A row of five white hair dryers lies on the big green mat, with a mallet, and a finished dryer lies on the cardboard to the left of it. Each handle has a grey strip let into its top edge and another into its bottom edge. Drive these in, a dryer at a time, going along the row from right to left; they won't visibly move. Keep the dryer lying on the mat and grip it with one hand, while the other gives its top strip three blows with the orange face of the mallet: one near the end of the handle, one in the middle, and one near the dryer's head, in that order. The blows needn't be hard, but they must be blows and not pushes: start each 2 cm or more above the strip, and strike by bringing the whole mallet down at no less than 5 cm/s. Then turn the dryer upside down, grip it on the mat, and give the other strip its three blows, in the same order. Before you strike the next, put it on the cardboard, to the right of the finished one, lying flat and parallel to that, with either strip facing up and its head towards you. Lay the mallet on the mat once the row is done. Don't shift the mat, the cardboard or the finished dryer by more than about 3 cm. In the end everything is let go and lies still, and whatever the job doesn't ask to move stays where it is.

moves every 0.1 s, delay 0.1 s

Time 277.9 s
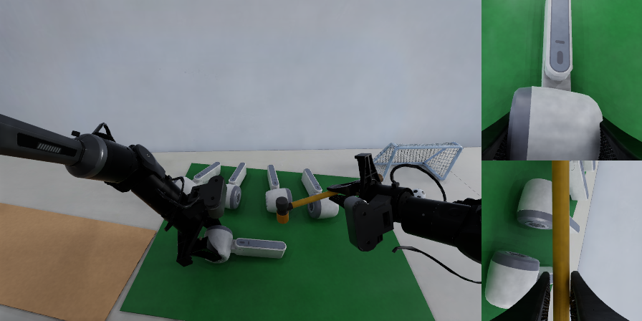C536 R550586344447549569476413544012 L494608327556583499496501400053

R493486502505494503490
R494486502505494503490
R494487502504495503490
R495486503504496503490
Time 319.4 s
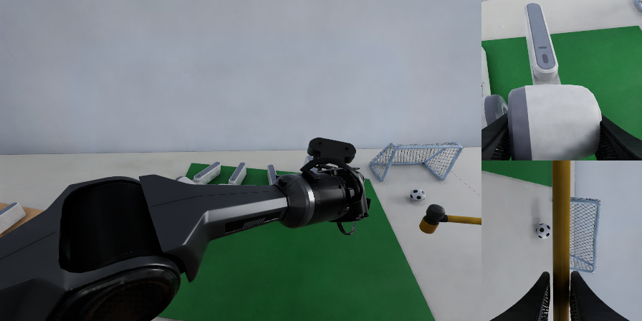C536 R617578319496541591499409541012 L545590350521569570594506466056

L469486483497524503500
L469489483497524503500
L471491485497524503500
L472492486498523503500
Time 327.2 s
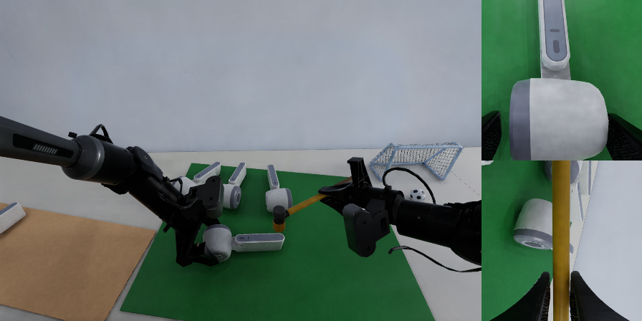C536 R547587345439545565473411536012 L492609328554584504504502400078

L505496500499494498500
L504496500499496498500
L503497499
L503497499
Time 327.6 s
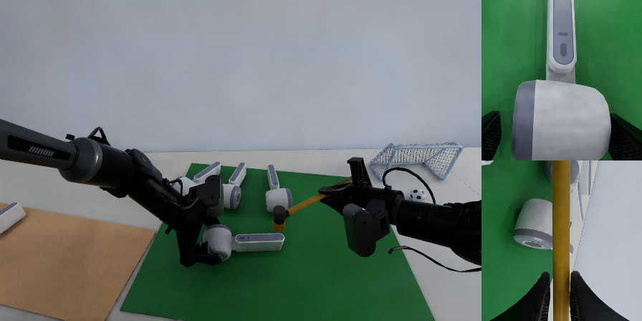C536 R547587345439545565473411536012 L493609329554584506509502400078

L503497499
L503497499
L502498499
hold
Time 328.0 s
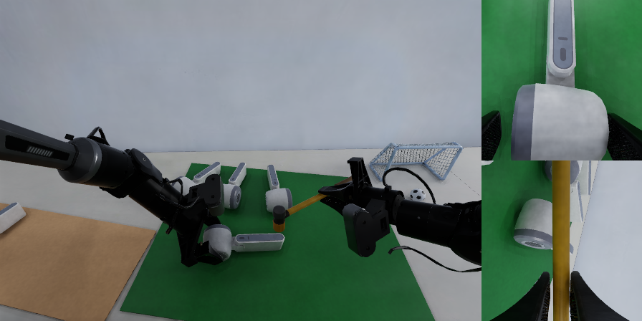C536 R547587345439545565473411536012 L494608329555583507510502400078

hold
hold
L500500500500500500495
L500500500500500500495
L500500500500500500491
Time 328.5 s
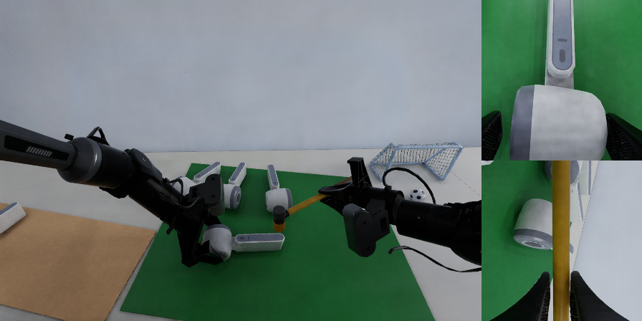C536 R547587345439545565473411536012 L494608329555583507510501401074

L500500500500500500491
L500500500500500500491
L500500500500500500491
L500500500500500500491
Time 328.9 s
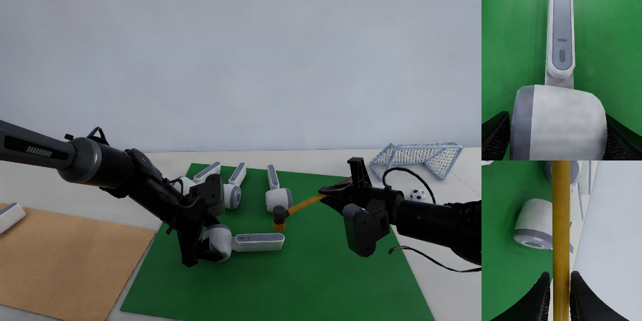C536 R547587345439545565473411536012 L494608328555583507510501401061

L500500500500500500491
L500500500500500500491
L500500500500500500491
L500500500500500500491
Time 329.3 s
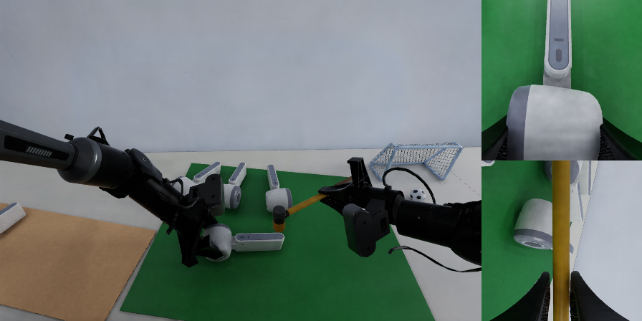C536 R547587345439545565473411536012 L494608328555583507510501401052

L500500500500500500495
L500500500500500500495
L500500500500502500495
L499500500501504500506
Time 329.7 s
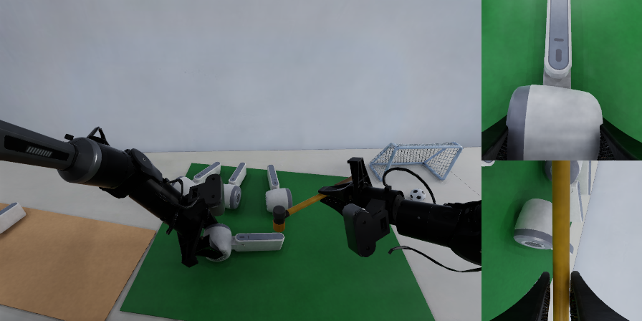C536 R547587345439545565473411536012 L494608328555583507510501401051

L499500500501508500500
L499500499500511500500
L499501499500512500500
L498501499500510500500
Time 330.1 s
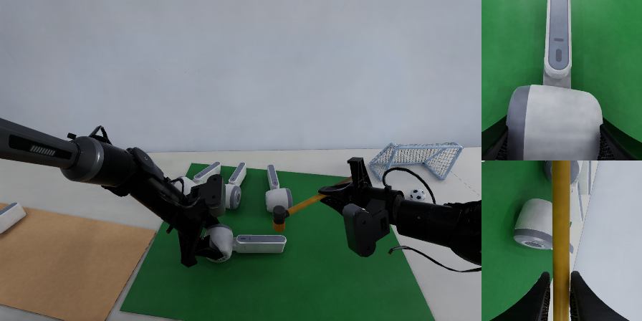C536 R547587345439545565473411536012 L494608328556583502503501400051

L497501500500507501500
L497501501500504501500
L497501501500503500500
L498501501
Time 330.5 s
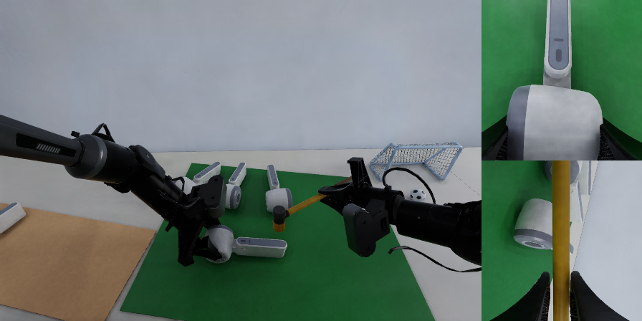C536 R547587345439545565473411536012 L494608327556583500498502400051

L498501501
L498500501
hold
hold
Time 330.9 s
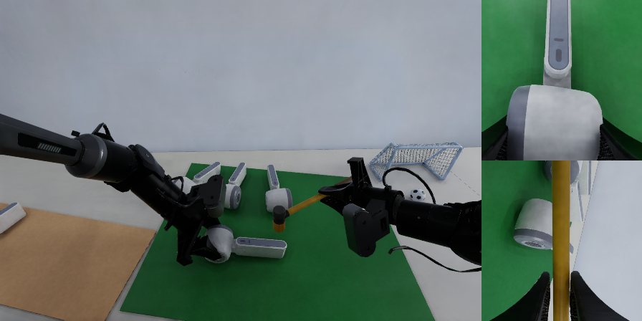C536 R547587345439545565473411536012 L494608328556583499497501400051

hold
hold
hold
R500515497
R501530493
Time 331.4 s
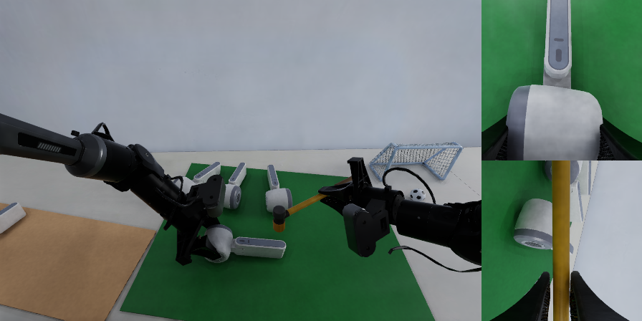C536 R547588345439545565473411537012 L494608328556583499497501400051

R501541490
R501533490
R500513494
R499498497
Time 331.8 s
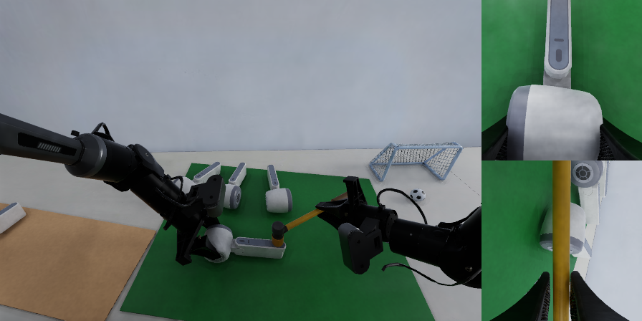C536 R547597343438544565474410536012 L493608328556583499497501400052

R491486499
R483475501
R476467503
R481473504
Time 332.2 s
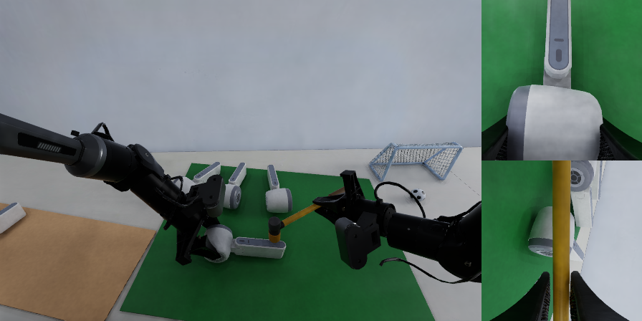C536 R543591344438545564472411536012 L493608328556583499497501400052

R489500501
R495524497
R497539493
R498531492
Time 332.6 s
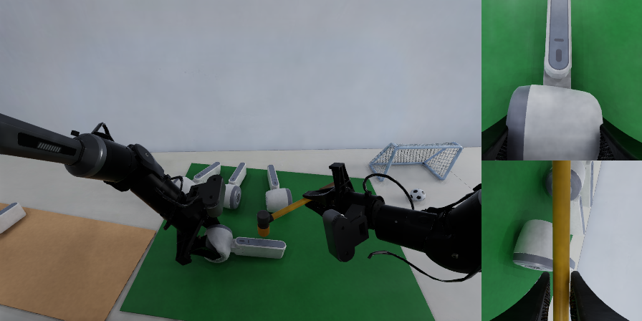C536 R540595344439545565473411537012 L493608328556583499497501400052

R499512495
R499497498
R491485500
R482474502
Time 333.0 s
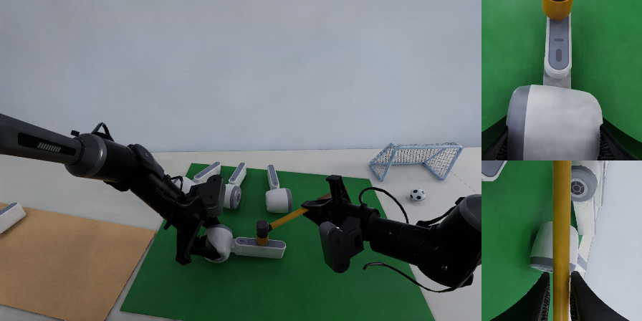C536 R539595344439545565473411537012 L493608328556583499497501400052

R476466504
R481472506
R489498502
R495524497
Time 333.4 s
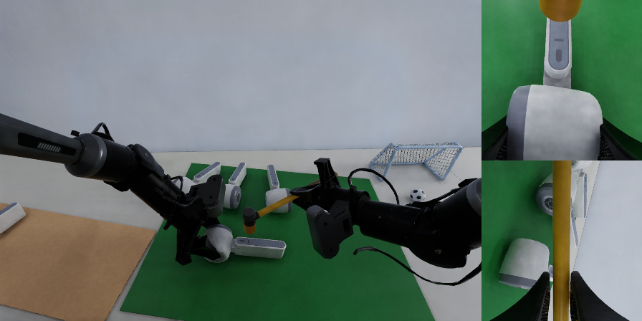C536 R532587345438545564472411536012 L493608328556583499497501400052

R497539493
R498531493
R499512495
R500496498
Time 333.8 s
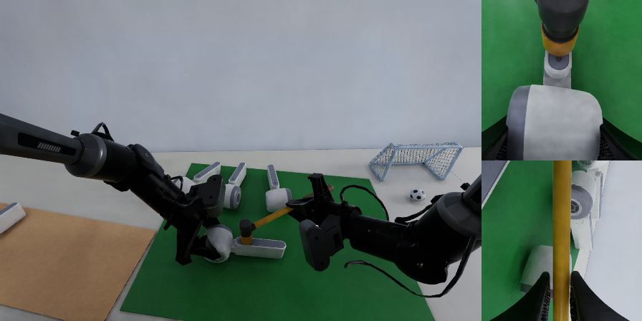C536 R531596344439545565473411537012 L493608328556583499497501400052

R504490499502500500490
R508485501503501500490
R518479503504502501490
R529476504505504501490
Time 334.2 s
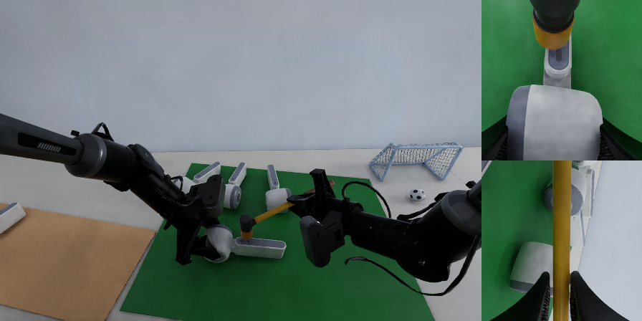C536 R533591345440542568474409534012 L493608328556583499497501400051

R529479503504504501490
R533483502504504500490 L501496500
R536485501503505500490 L501491500
R540485501503505500490 L501487500
